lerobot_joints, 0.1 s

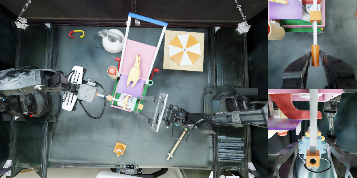R joints 13 -1 51 37 -55 -23, 0 -16 207, 27 96 -3, -96 27 -1, 50. L joints 17 -25 30 -16 60 35, 46 159 218, -12 -47 -87, -97 24 0, 14. Camera 11 3 855, 8 -1 -100, 1 -100 2
{"right_j1.pos": 12.7, "right_j2.pos": -1.3, "right_j3.pos": 50.6, "right_j4.pos": 36.7, "right_j5.pos": -55.1, "right_j6.pos": -23.0, "right_grip.pos": 82, "left_j1.pos": 17.4, "left_j2.pos": -24.5, "left_j3.pos": 29.8, "left_j4.pos": -16.2, "left_j5.pos": 59.7, "left_j6.pos": 35.1, "left_grip.pos": 23}

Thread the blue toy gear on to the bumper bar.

{"right_j1.pos": 13.0, "right_j2.pos": -1.5, "right_j3.pos": 50.1, "right_j4.pos": 36.4, "right_j5.pos": -55.3, "right_j6.pos": -22.7, "right_grip.pos": 59, "left_j1.pos": 16.6, "left_j2.pos": -23.7, "left_j3.pos": 29.2, "left_j4.pos": -15.6, "left_j5.pos": 59.3, "left_j6.pos": 34.9, "left_grip.pos": 0}
